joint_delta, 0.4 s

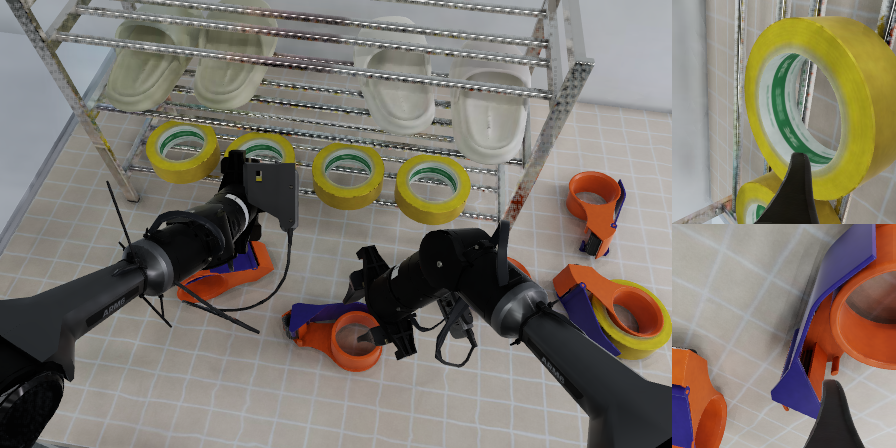R joints 37 109 -83 23 55 84, 295 20 105, -1 43 -90, -84 -50 -23, 47. L joints -20 96 -60 62 20 11, 454 216 134, 76 8 -64, -64 -8 -77, 69. Camera 13 2 768, 54 10 -84, 18 -98 0

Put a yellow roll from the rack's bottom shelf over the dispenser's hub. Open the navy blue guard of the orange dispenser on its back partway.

R506536545518422491501 L521579468626473388499
